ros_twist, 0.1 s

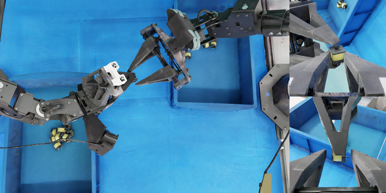R 8 5 223, -50 83 -24, 86 52 0, 31. L -2 21 220, 44 -74 -51, -25 44 -86, 14. Camera -163 9 802, 21 -4 -98, 0 -100 4

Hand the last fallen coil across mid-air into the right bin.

right_twist: {linear: {x: 0.000, y: 0.000, z: 0.000}, angular: {x: 0.00, y: 0.00, z: 0.00}}
right_gripper: {position: 0.031}
left_twist: {linear: {x: 0.000, y: 0.000, z: 0.000}, angular: {x: 0.00, y: 0.00, z: 0.00}}
left_gripper: {position: 0.000}
